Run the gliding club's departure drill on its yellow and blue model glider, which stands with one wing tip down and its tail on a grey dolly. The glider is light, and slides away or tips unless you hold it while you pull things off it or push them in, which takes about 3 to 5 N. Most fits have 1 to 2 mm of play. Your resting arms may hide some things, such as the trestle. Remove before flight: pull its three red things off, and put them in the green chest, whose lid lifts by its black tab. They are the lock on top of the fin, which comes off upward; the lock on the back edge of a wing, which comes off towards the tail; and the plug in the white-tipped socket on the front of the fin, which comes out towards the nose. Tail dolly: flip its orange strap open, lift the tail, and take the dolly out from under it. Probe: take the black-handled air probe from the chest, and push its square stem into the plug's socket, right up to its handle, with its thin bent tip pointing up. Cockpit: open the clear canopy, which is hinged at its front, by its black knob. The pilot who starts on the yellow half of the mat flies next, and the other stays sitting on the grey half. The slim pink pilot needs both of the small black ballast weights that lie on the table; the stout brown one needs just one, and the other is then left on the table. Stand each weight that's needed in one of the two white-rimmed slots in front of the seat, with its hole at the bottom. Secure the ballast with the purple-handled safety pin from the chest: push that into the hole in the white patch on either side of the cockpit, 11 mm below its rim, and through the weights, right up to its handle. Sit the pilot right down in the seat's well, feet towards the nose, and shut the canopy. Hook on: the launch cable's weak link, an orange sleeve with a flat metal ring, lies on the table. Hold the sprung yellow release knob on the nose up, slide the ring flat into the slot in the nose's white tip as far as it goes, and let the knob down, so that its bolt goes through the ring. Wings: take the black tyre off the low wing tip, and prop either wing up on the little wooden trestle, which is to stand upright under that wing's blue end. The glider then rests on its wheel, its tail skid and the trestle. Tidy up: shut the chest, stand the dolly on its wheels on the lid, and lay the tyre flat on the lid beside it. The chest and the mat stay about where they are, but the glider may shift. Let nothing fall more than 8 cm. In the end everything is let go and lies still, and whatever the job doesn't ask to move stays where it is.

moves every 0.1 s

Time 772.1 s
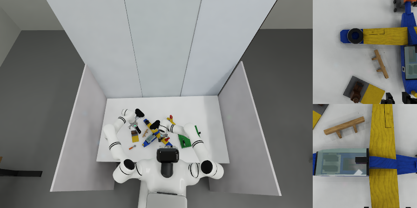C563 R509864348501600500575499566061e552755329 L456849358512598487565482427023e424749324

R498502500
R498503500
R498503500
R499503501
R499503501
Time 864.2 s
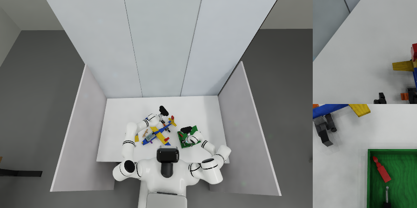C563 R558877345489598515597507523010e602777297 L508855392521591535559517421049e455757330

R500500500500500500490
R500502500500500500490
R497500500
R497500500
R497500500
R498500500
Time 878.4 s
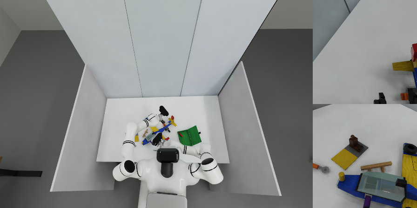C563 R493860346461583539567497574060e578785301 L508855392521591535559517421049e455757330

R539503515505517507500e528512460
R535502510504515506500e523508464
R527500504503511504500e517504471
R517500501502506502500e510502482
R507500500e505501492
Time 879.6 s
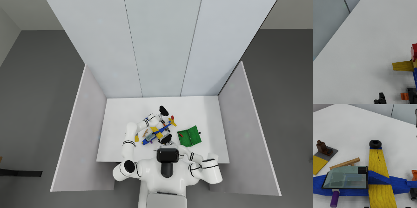C563 R507862350464578552581499559060e587788287 L508855392521591535559517421049e455757330

R494505504
R495504504e498498510
R495503504e499497512
R496503504
R498504504
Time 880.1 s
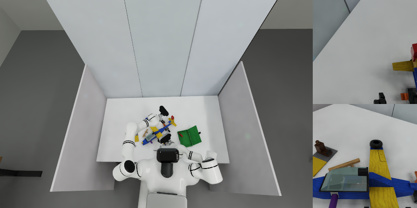C563 R506865352464577552581499559060e585788290 L508855392521591535559517421049e455757330

R497504503
R496501502
R496500502e500497508
R496501502e500497510
R499502503
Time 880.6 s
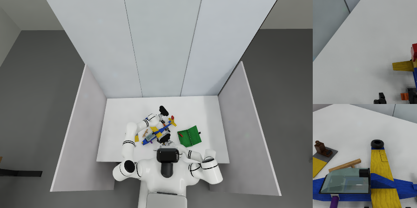C563 R504866353463577552581499559060e584787293 L508855392521591535559517421049e455757330

R500503503
R498503502
R498502502
R496500501
R496501502e499497509
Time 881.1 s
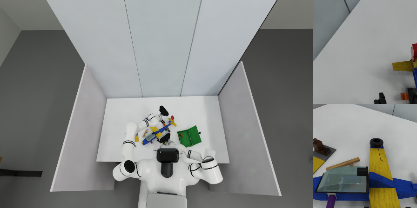C563 R504867353463577552581499559060e584787294 L508855392521591535559517421049e455757330

R496501502e499496510
R498501503
R499503503
R499502502
R497501501
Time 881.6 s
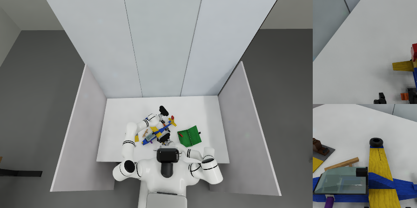C563 R504869354464577552581498559060e583786296 L508855392521591535559517421049e455757330

R496500500
R497499500500500501460e500497506
R498499500500500501460e500497507
R500499502501499499460
R500500501500500500460
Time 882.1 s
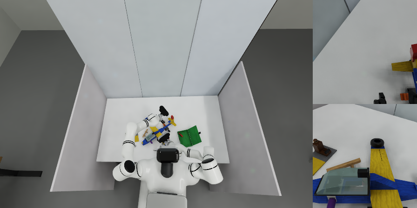C563 R503868354463577552580499559050e583786297 L508855392521591535559517421049e455757330

R500500501500500500460
hold
hold
hold
hold
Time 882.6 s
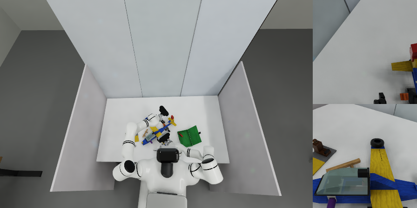C563 R503868355463577552580499559050e583786298 L508855392521591535559517421049e454757330

hold
L499501496499501499500e496501500
L496502486496503498500e487502498
L493503473493504497500e476503496
L490501462490506496500e466504493
L488495453490510494500e458505489
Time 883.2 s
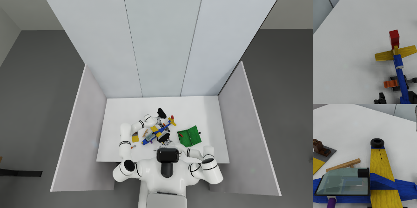C563 R503868355463577552580499559050e583786298 L506855380529593523551506414049e444758328

L485488450491511492500e451504483
L483482447492513492500e450503478
L482476448494514492500e453501475
L482474450497515493500e456499472
L482475454499514494500e462497472
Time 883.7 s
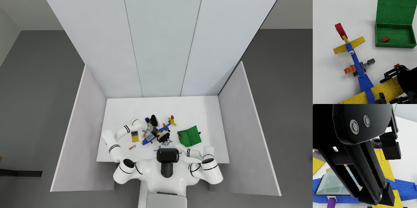C563 R503868355463577552580499559050e583786298 L497844353544590504525492403049e421758317

L484477459500512496500e469496474
L486483469501510497500e477496479
L492490481501506498500e487498487
L496496493e495499495
L499499498
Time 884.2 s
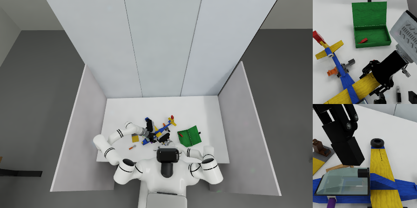C563 R503868355463577552580499559050e583786298 L493838342548588500513493401049e412757309

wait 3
L500502500e501501500
L499508498500502499500e501506496
L498516496500503498500e501514491
L497524492500502497500e501520485
L496530489501502496500e501523480
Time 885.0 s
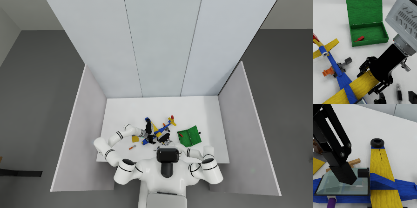C563 R503868355463577552580499559050e583786298 L492845340551586499507494400049e412763305

L495534487501503496500e502525477
L494537483501503496500e504525475
L495537481501502496500e505524473
L496536479501501497500e506523473
L497532478501501497500e507520475
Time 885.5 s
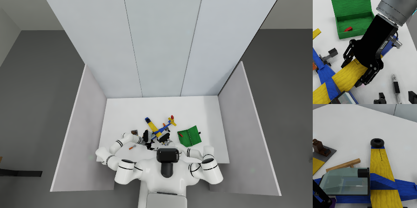C563 R503868355463577552580499559050e583786298 L489863331556583499500498400049e414775292

L497527480501501498500e506516478
L498521485501500498500e505511483
L500512491e504507490
L500505496e502503496
L501501499
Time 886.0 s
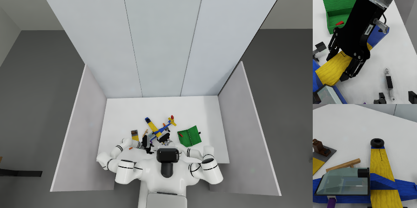C563 R503868355463577552580499559050e583786298 L487871326557582499499500400049e415779286

hold
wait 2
L503503500
L506505500
L508506499500501500490
L509507500500501500489
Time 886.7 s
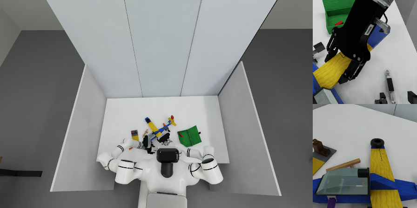C563 R503868355463577552580499559050e583786298 L490872325558582499499499400043e417780286

L510508500500500500486
L510508500500500501492
L510508500500500501489
L509507500501501500492
L506505500500501500495
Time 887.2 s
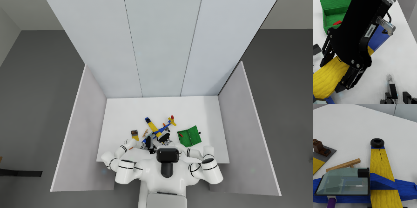C563 R503868355463577552580499559050e583786298 L494876325557582499499500400026e421783287

L505505500500500500494
L506505500500500500495
L506506499
L504503500
L503503500
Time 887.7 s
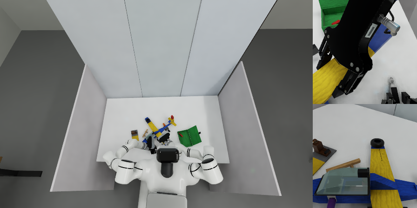C563 R503868355463577552580499559050e583786298 L497878325557582499500499400021e423784288

L503505500
L504505500
L503502501
L502501501
L501502500
